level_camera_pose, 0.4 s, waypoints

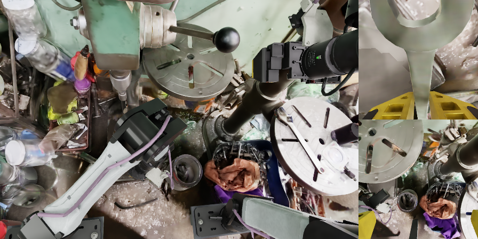R 274 314 281, -4 88 47, 99 -2 11, 94. L -5 879 178, -23 97 -3, -42 -12 -90, 14. Camera 1013, 17 89 43, 98 -19 0
R568579320496588547599498511094 L499720295477597497458488410014

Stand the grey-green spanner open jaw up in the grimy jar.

L533689287528594482438503421000
